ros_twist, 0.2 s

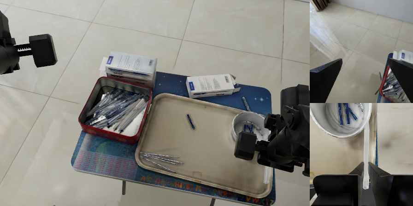R 257 -244 68, 9 -3 -100, -12 -99 2, 6. L 329 365 273, 68 31 -66, 39 -92 -2, 86. Camera -31 -9 719, 54 9 -84, 17 -98 0

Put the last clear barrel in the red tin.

right_twist: {linear: {x: 0.053, y: 0.233, z: 0.058}, angular: {x: 0.14, y: -0.03, z: -0.18}}
right_gripper: {position: 0.000}
left_twist: {linear: {x: 0.000, y: 0.000, z: 0.000}, angular: {x: 0.00, y: 0.00, z: 0.00}}
left_gripper: {position: 0.086}
